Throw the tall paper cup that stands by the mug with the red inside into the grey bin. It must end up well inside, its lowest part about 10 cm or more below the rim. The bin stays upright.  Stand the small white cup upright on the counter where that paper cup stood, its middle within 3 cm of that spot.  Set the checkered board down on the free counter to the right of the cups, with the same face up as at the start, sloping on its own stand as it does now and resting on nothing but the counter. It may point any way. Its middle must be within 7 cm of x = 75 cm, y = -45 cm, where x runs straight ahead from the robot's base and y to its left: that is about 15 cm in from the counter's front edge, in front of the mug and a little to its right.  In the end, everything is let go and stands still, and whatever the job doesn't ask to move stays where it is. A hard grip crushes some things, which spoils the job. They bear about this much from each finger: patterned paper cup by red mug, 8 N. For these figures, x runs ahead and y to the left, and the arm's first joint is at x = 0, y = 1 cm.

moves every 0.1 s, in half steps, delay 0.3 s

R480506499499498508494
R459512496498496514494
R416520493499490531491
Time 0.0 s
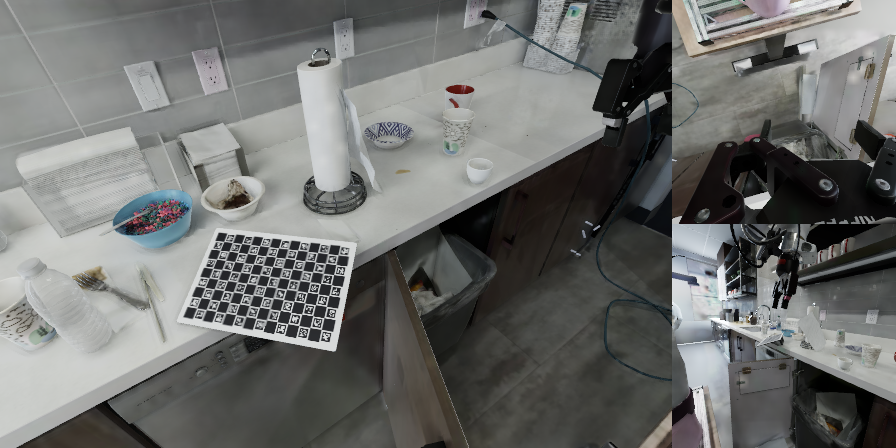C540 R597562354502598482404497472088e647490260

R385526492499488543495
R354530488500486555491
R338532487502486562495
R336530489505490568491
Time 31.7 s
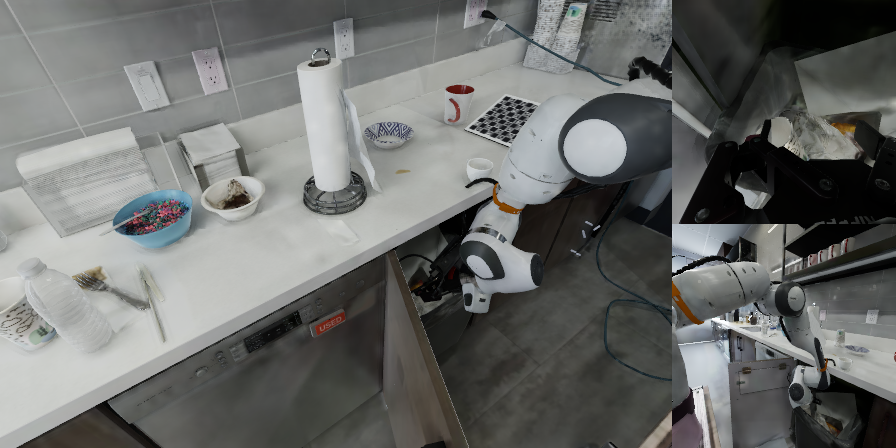C540 R548703420443566548565501576088e595553354

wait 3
R516484485503502504500
R530468469505502505500
R560442446509500509500
R584412428512496510500
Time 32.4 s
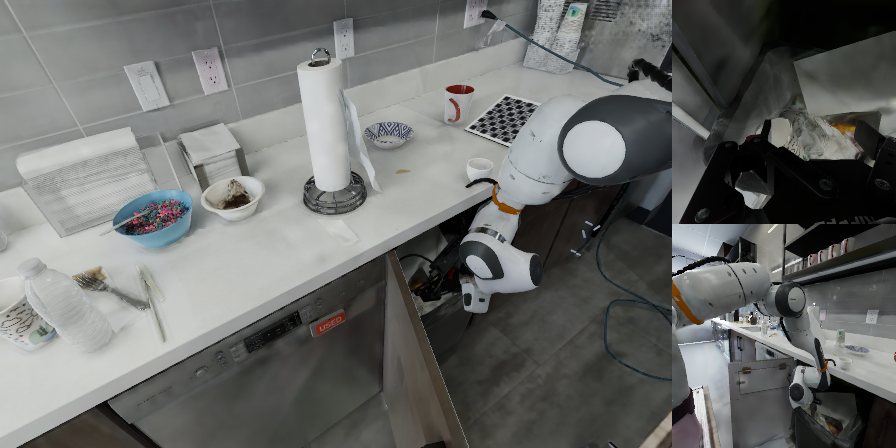C540 R548703421443566549566501576088e595553354

R611382420514494510500
R628360415514492510500
R622334426511490508500
R611314436511490508500
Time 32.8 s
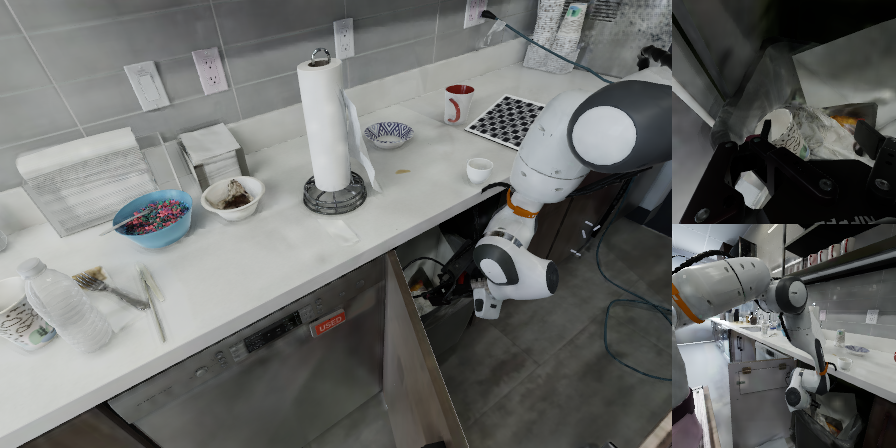C540 R555701415442564550567502575088e598548355

R588296456509490507500e585320420
R570286471509492507500
R556280483505492507500
R553284490503494506500
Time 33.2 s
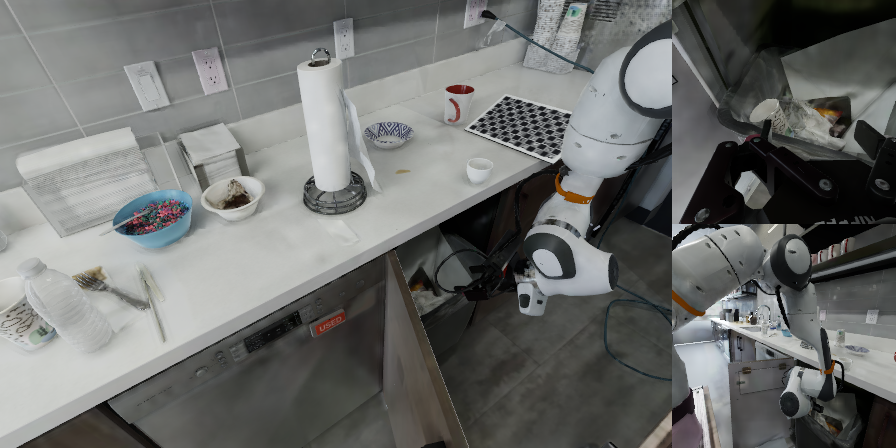C540 R573685409440562551565501576088e609531352

R549288492501496504500
R545292493
R545298493499496504500
R545300493
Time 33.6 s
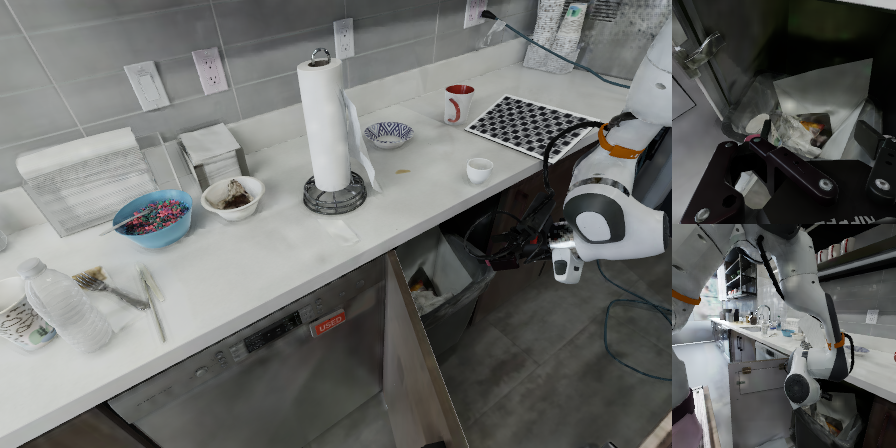C540 R583658411438559552563499577088e619510340

R547308503
R547314513499496504500
R536352537499494504500
R527388558498492502500
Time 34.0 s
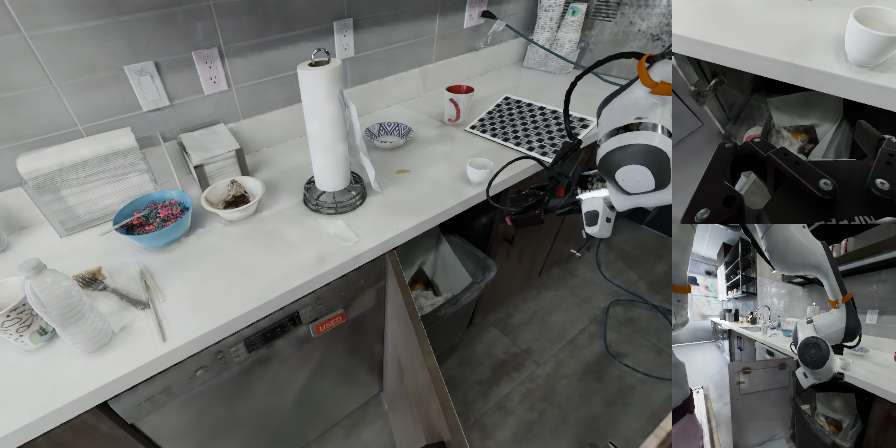C540 R590630416437559551562499578088e626495322

R516434564496492503500
R506470562496492503500
R498496537494494503500
R492510515494494503500
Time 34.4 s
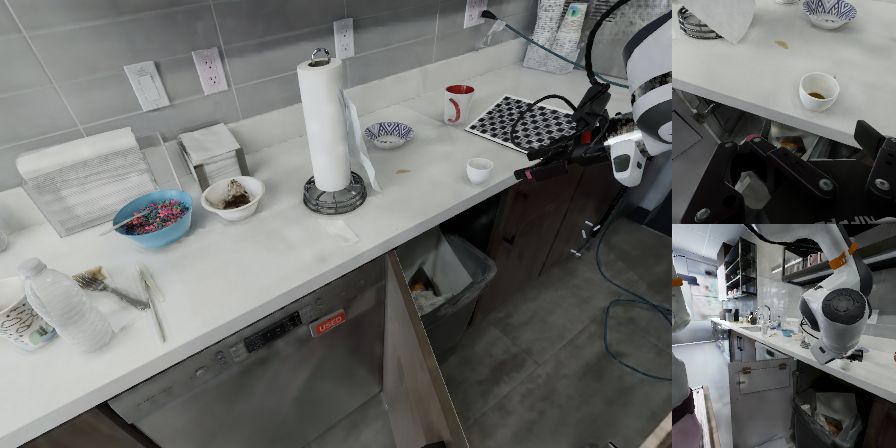C540 R596607425436558551561498579088e631489309

R490514500494494503500
R491510493495494505500
R491504491495494505500
R490502489497494505500
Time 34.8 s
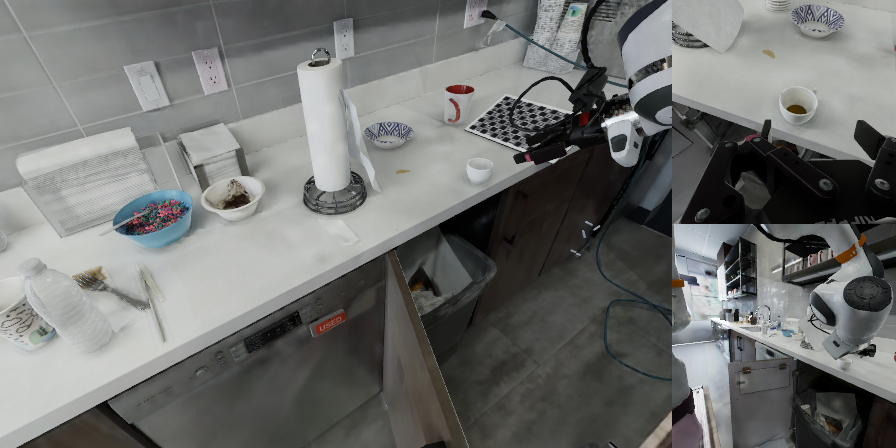C540 R598604432436558551561498579088e631490312

R490500489497494505500
R490502487497494505500
R490502487497494505500
R490502487497494505500
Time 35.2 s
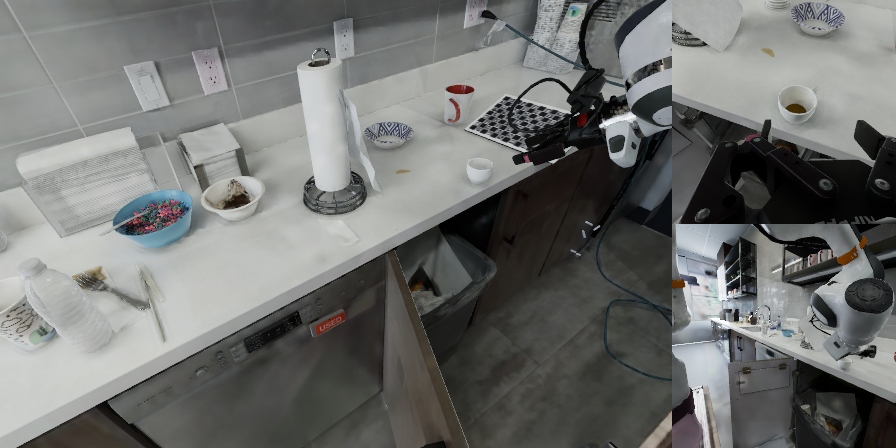C540 R598605432437559551561498579088e630491313

R490502487497494505500
R490502487497494505500
R490502487497494505500
R494500489497496505500
R497500492
R497500492
R497500492
R497500492
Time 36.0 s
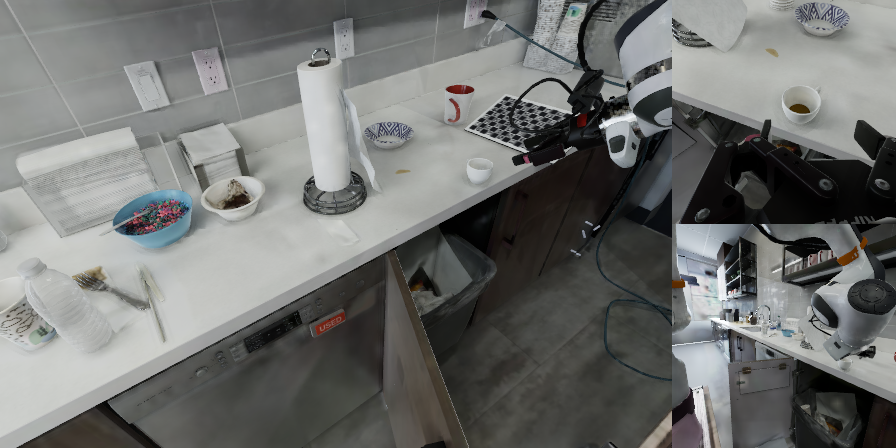C540 R597605432435558549560500580088e631491313

R497500492
R497500494
R497500494
R497500494
R497500494
R497500494
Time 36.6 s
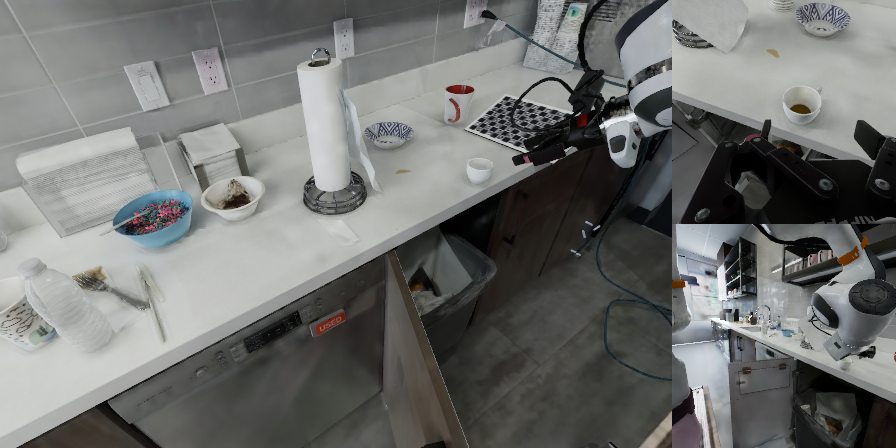C540 R597605431434558548559500580088e631491313

R497500494
R499500496
hold
hold
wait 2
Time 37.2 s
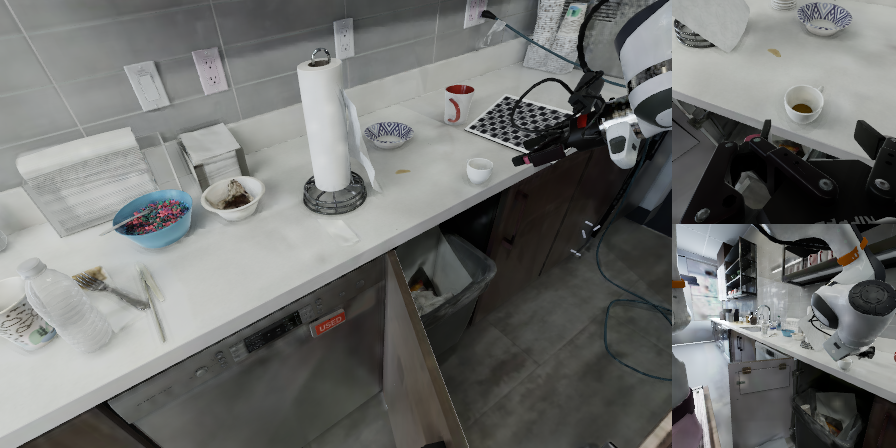C540 R596605431434558548559501581088e630491313

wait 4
R484510513
R468526525
R445546547
R430566570
R426578580
R430584582
R443578576505502493500
R454568570505504493500
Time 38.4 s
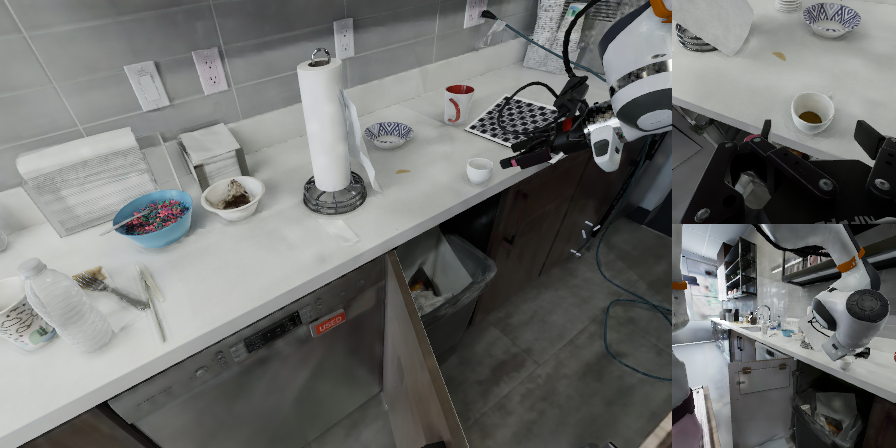C540 R589608434432557546558503581088e628493318

R468552558505504493500
R479538548505506493500
R490526538505506493460
R496518529505506495460
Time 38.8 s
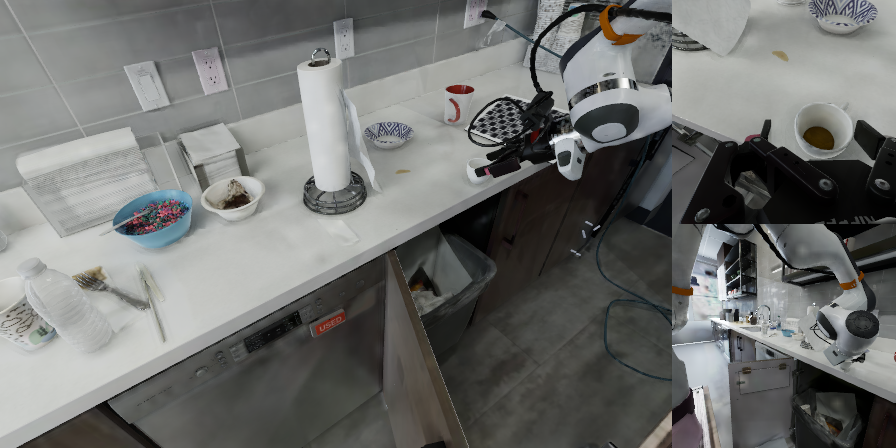C540 R580617440431557545557504582088e623499328

R500514524505504495460
R501514520505504495470
R501514518505504495480
R501514518505504495480
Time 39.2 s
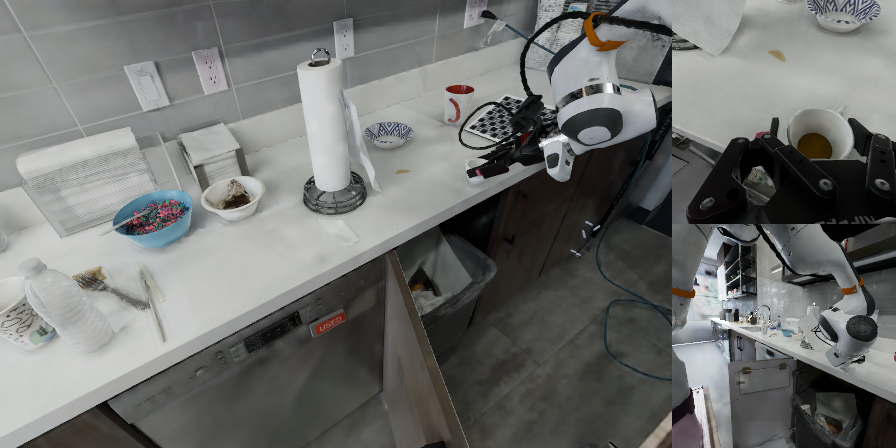C540 R578620443432558545557504582069e621502331

R501514518505504495480
R501514518505504495490
R501514518505504495490
R502514516503504495490
R504514510
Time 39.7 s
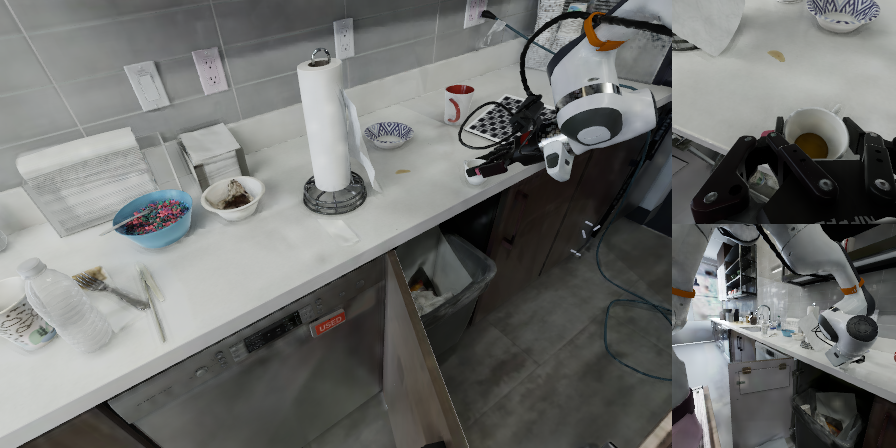C540 R578620444432558545558503582064e621502331

R505494509
R506474511
R506460511
R502446512
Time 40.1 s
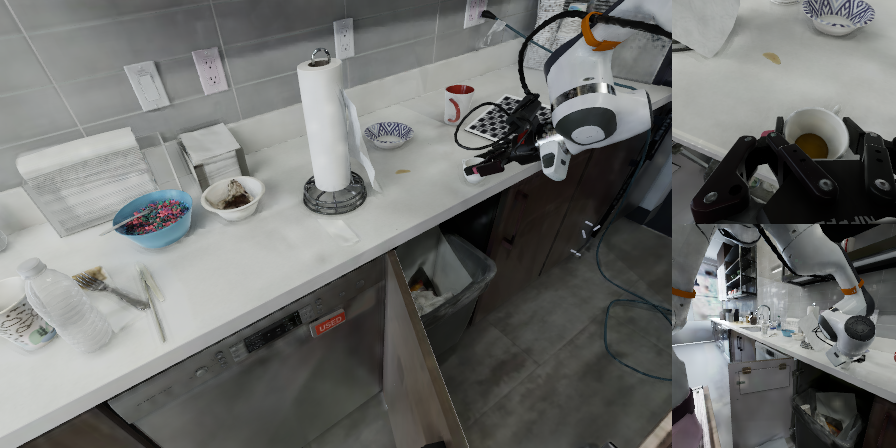C540 R577620446433557548559501581064e621502332

R501452504
R502460498
R503472491
R502480490
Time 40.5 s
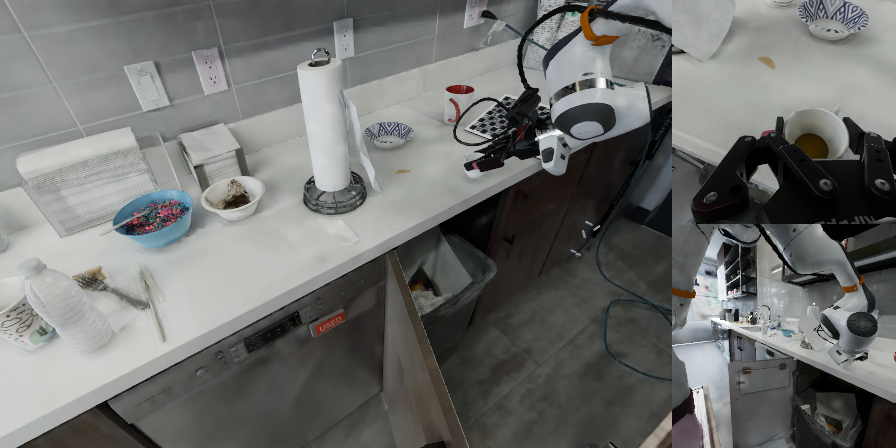C540 R577617448434558548559499581064e621502332

R502484490
R502484490
R502484490
R502484490
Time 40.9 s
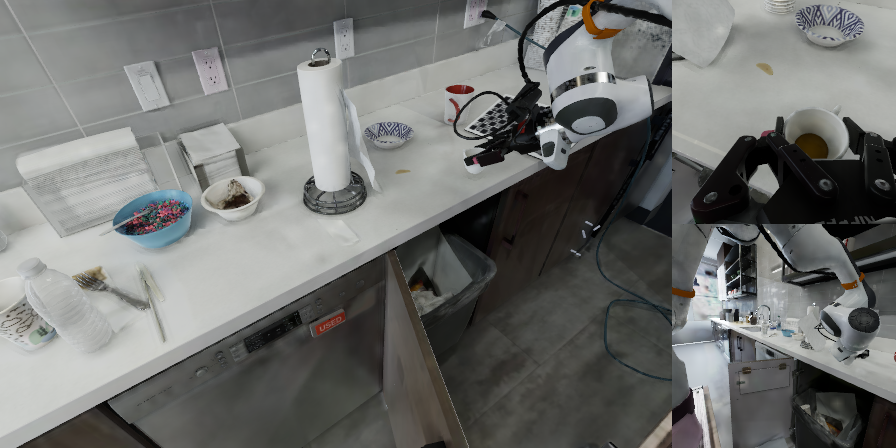C540 R577615449434557549559499581064e621501331

R502484490
R502484490
R502488490
R502494490
R502500490
R502502490
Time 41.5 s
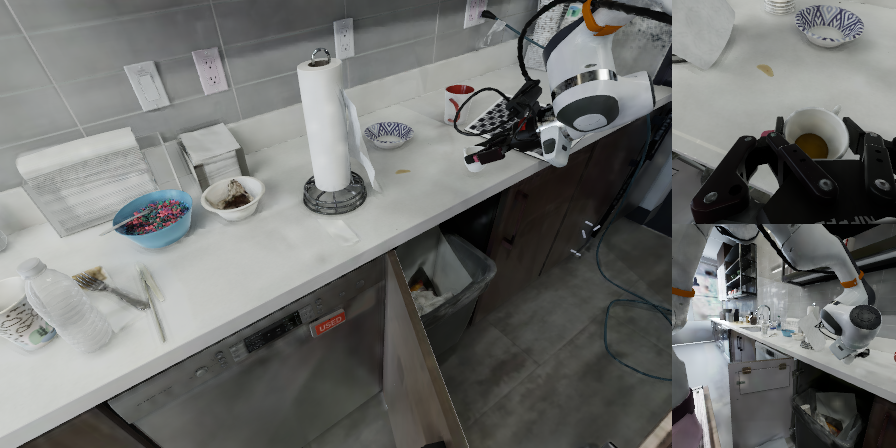C540 R578613449434558548559500581064e621501330

R500502490
R501500492
R501500494
R501498496
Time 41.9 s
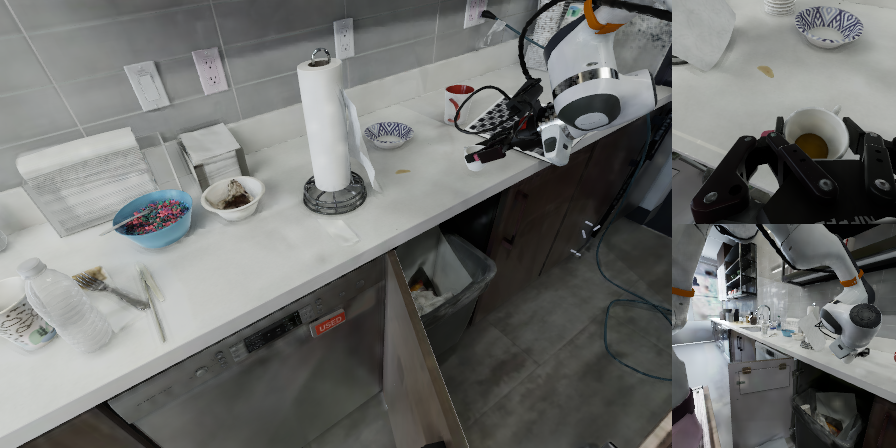C540 R578613449434558548559500581064e622500330

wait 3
R497498519
R494498541
R490498578
R485502612
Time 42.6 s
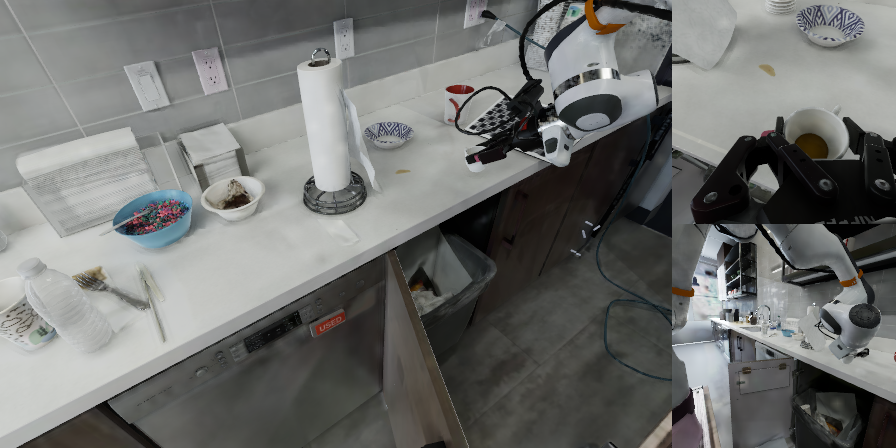C540 R578613448434558548559501581064e622500330

R483510638
R481520651
R480528657
R478530659
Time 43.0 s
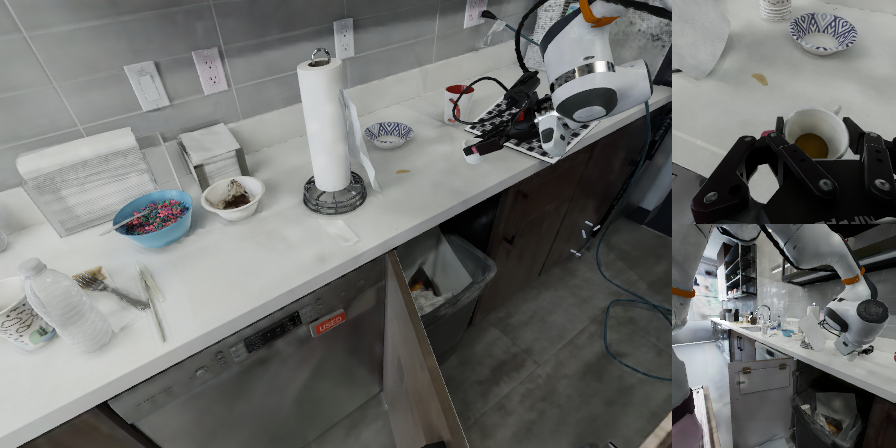C540 R577609455434558548559501581064e621502332

R481546635
R481562610
R483568573
R485566549
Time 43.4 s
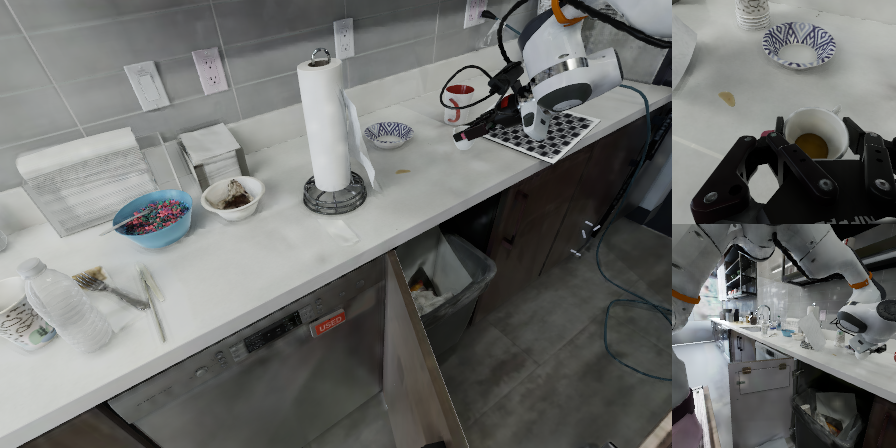C540 R576609473435559548560501580064e619512342

R487554532
R487540522502494502490
R489526518503494504490
R488518516503494504490
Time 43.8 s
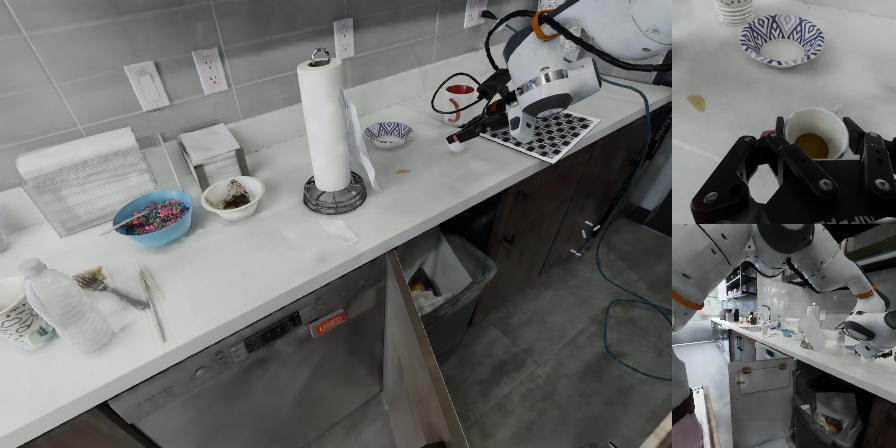C540 R575617482436559549561500579064e617521350

R488514514503494504490
R488512512503494504490
R488514512503494504490
R487514510503494504490
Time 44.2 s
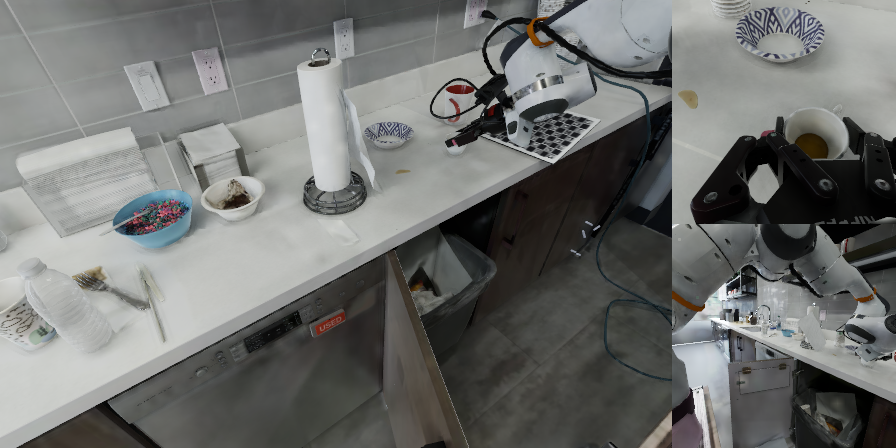C540 R575619484436560549561500579064e617524351

R489514510503494504490
R489514510503494504490
R489514510503494504490
R487514510503494504490
R487514510503494504490
R491514509
R493512509
R493510507
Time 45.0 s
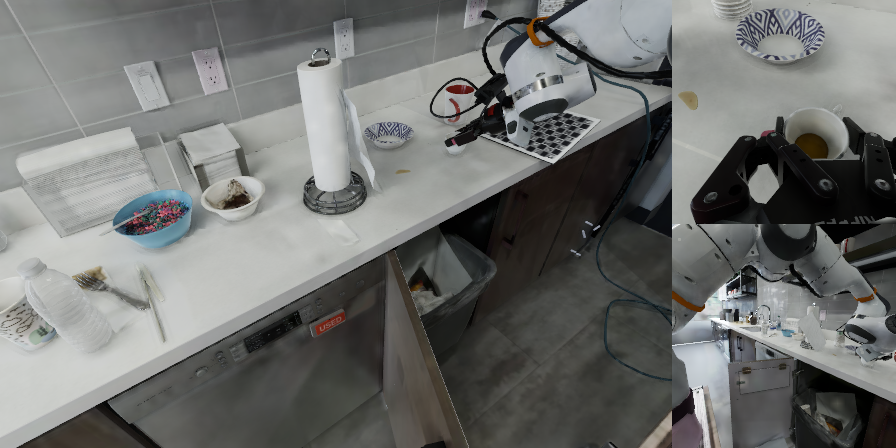C540 R574619484436559548560501580064e617524351

R493510507
R493510507
R493510507
R493510507
R493510507
R495510507
R497510505
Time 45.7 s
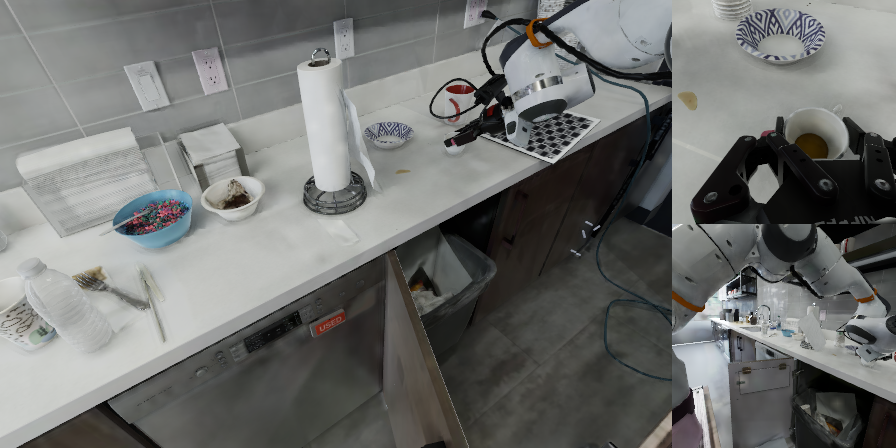C540 R574620484435559548560501580064e617525352

R498512502
R498512498
R499512496
R499512496
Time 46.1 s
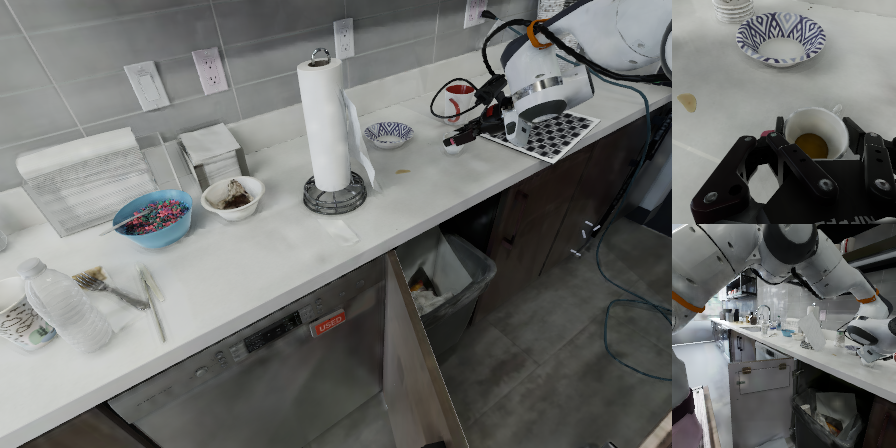C540 R573620485434557548559501581064e617526352

R499512496
R499512496
R501512494
R501512494498500498524
R501512494498500498524
R501512494498500498523
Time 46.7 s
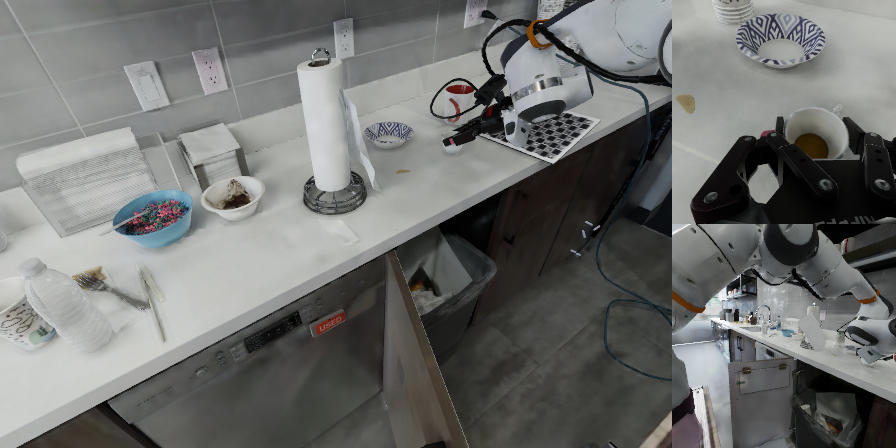C540 R573620486433557548559501581064e617526353

R499506496500500498514
R499498496500500498505
R500494498
R500492498
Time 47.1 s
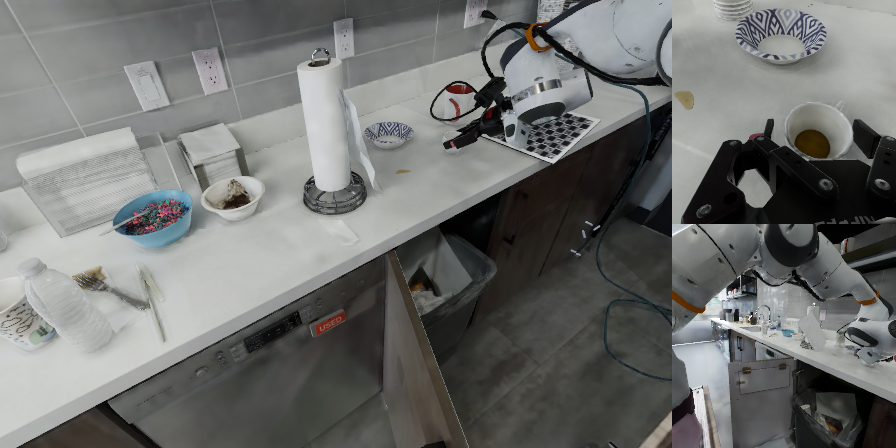C540 R573622485434558547559501581085e617527353

R500494498
R500494498
R500494498
R500494498
R502494498
R514482488
R527468478
R548444460
R565424439
R575412424
R576410415
